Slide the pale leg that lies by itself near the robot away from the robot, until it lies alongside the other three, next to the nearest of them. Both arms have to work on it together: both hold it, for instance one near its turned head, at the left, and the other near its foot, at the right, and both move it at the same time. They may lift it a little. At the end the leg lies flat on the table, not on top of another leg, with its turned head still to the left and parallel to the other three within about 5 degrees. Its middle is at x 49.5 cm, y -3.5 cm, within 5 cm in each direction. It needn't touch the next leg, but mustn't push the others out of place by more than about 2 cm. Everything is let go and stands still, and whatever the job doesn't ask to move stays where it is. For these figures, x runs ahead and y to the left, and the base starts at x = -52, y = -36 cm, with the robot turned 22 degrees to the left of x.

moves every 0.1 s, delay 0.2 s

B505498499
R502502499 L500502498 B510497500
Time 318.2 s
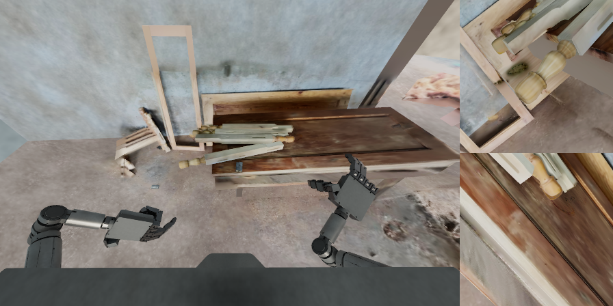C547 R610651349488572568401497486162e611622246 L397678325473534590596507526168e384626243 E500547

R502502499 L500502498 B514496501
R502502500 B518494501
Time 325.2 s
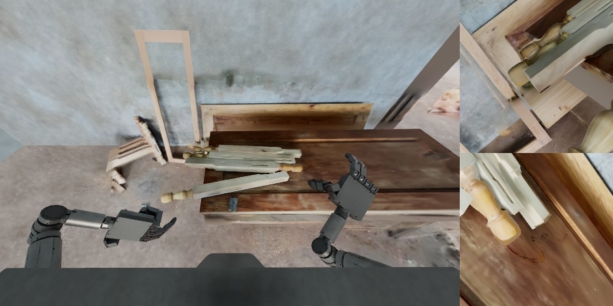C547 R610651349488572568401497486162e611622246 L397678325473534590596507526168e384626243 E500547

B519494502
B519494502
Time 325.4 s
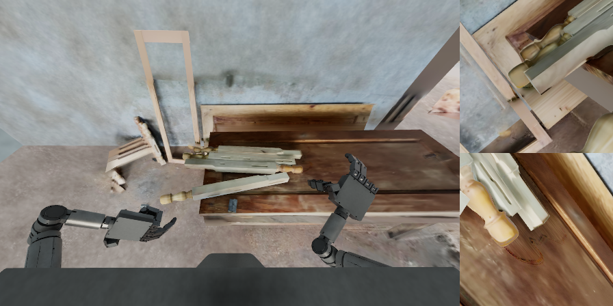C547 R610651349488572568401497486162e611622246 L397678325473534590596507526168e384626243 E500547

B519494503
B519493503
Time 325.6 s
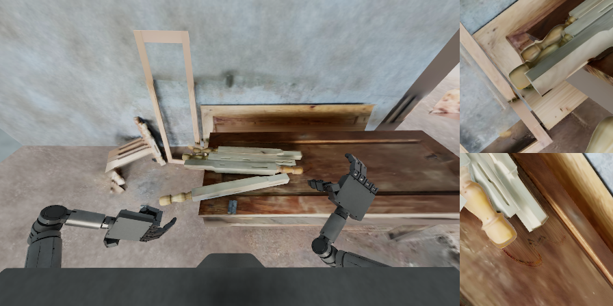C547 R610651349488572568401497486162e611622246 L397678325473534590596507526168e384626243 E500547

B520493503
B520493502
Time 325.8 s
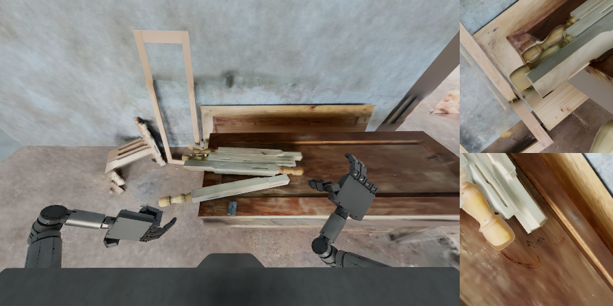C547 R610651349488572568401497486162e611622246 L397678325473534590596507526168e384626243 E500547

B520493502
B520494502
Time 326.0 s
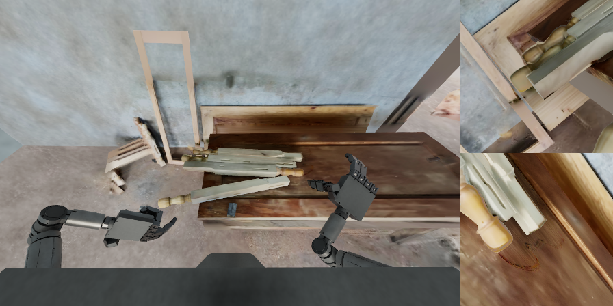C547 R610651349488572568401497486162e611622246 L397678325473534590596507526168e384626243 E500547

B519494502
B519494502
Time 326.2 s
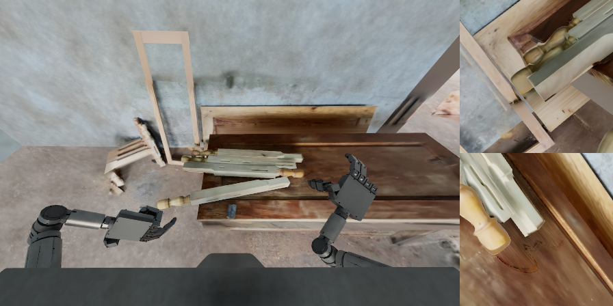C547 R610651349488572568401497486162e611622246 L397678325473534590596507526168e384626243 E500547

B519494502
B519493502
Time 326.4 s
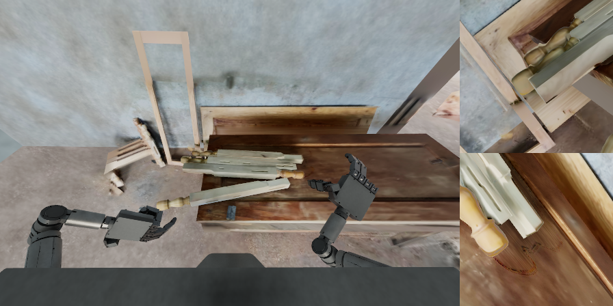C547 R610651349488572568401497486162e611622246 L397678325473534590596507526168e384626243 E500547

B520493502
B520493503
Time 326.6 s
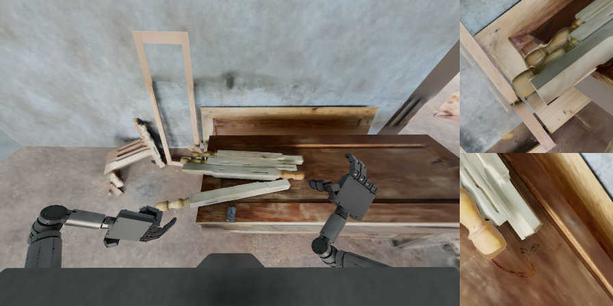C547 R610651349488572568401497486162e611622246 L397678325473534590596507526168e384626243 E500547

B520493503
B519494503
